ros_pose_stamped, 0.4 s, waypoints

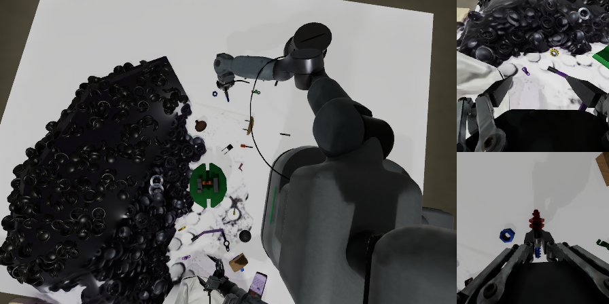R 336 -567 17, 1 -5 -100, -93 -38 1, 14. L 302 330 112, 77 -23 -59, -29 -96 -1, 101. Camera 246 -89 1187, 2 -12 -99, -99 -16 0
right_pose: {position: {x: 0.3365, y: -0.5670, z: 0.0165}, orientation: {x: 0.829, y: -0.558, z: 0.020, w: 0.018}}
right_gripper: {position: 0.0136}
left_pose: {position: {x: 0.3021, y: 0.3297, z: 0.1123}, orientation: {x: 0.883, y: -0.132, z: 0.447, w: 0.061}}
left_gripper: {position: 0.1014}

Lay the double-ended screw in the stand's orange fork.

right_pose: {position: {x: 0.3355, y: -0.5649, z: 0.0286}, orientation: {x: 0.830, y: -0.557, z: 0.018, w: 0.018}}
right_gripper: {position: 0.0000}
left_pose: {position: {x: 0.3024, y: 0.3253, z: 0.1151}, orientation: {x: 0.886, y: -0.130, z: 0.439, w: 0.072}}
